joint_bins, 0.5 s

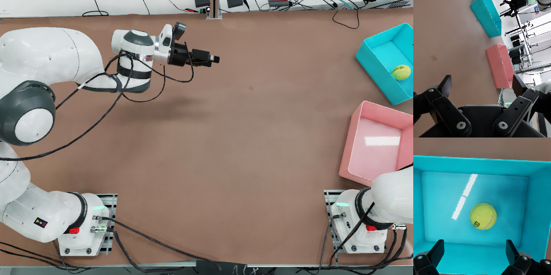R joints -12 28 -19 -98 15 124 27, 588 -833 168, 3 4 -100, -90 -43 -4, 88. L joints -26 23 -6 -112 -96 128 67, 510 5 250, -1 -94 -34, -43 -31 85, 88. Camera -49 28 1024, 33 2 -95, -1 -100 -2

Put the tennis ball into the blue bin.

126 128 130 129 128 128 129 255 128 128 128 128 128 128 128 255
